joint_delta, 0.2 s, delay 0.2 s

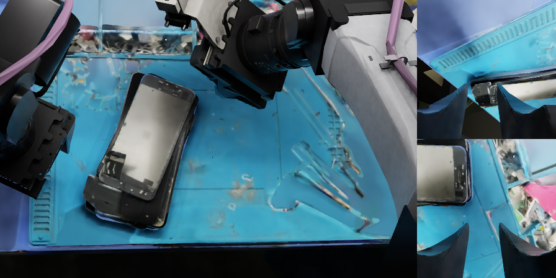R joints 6 114 85 -46 -28 -60, 406 -145 54, 17 49 -85, 94 -35 -1, 36. L joints -28 105 78 -58 -2 -91, 303 48 68, 10 -1 -100, 89 -44 9, 35. Camera 124 -4 802, 27 -15 -95, -4 -99 14

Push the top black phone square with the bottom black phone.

R529382314574496517551 L506713744420521439551
